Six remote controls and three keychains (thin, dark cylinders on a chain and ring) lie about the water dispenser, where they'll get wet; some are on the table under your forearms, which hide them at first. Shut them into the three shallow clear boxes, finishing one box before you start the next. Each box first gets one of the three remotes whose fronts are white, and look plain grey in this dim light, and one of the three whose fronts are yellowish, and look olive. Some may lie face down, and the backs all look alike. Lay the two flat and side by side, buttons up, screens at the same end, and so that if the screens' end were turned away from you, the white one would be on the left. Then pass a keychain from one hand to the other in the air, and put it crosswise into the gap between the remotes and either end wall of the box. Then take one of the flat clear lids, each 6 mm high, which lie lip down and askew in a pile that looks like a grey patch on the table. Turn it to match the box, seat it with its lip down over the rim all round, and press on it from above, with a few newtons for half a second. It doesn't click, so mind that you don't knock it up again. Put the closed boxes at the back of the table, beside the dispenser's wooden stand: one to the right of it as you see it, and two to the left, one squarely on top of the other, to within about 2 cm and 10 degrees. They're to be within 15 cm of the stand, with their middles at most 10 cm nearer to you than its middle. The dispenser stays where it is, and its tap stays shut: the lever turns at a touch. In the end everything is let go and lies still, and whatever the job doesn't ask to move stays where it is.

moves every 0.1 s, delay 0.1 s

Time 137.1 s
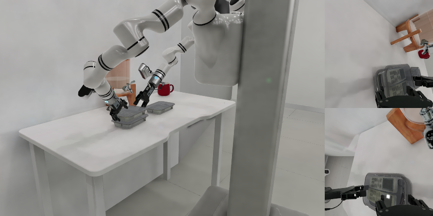C516 R468589554450569447525570567063e549496604 L453589528518568571546430555063e479504448

R500501504 L497501498
R500501503 L498501498
R500500502 L498501498
L498501498
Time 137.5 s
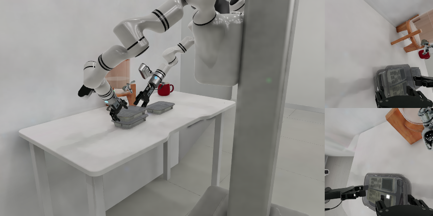C516 R468589555450569448526570567063e549496604 L453589528517568571546430555063e479504448

hold
hold
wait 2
R506493506 L498492492
R512485512 L496484484
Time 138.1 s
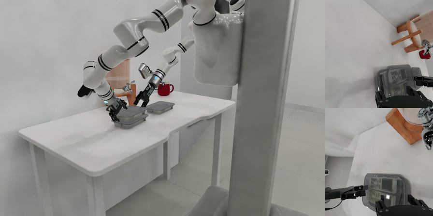C516 R469588555450569447525570567063e550492606 L452588526517568571546431555063e479502445

R512472519501503497500 L501484474495498503500
R510462520502505495500 L508487468489497505500
R501479524507512488500 L521508461479497511500
R498504528510520479500 L521525461474497514500
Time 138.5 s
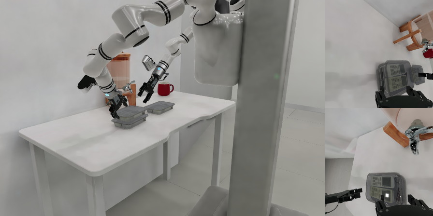C516 R473578563452575454540565564063e550481612 L455586514508581558546445570063e478492435

R497507517509512487500e482484487 L520513478484501511500
R503513517512517483500e477485480 L510504497490503509500
R506511509509511488500 L511504507491501508500e491500514
R511516511512516483500e478496476 L518508515487502510500e498529519
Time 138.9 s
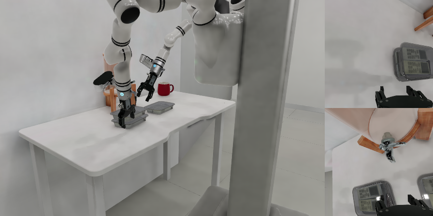C516 R474582570461588472566548558063e543474606 L463591508497592539548467581063e473483438

R523521509515522479500 L524512526486501509500
R531521503516524479500 L528510538488502506500
R536519497514520482500 L525506545491502505500
R535516494513518485500 L525506544490501505500
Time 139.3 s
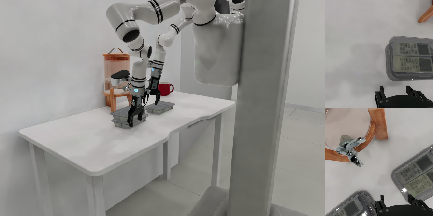C516 R486591573484599501593514533063e534474594 L471595520486597521549488586063e472495454

R529513494510513489500 L523506536491501504500
R522510494507509492500 L521505531493501503500
R511505497504505496500e499513492 L512504515496500501500
R503502497e501509500 L507501506
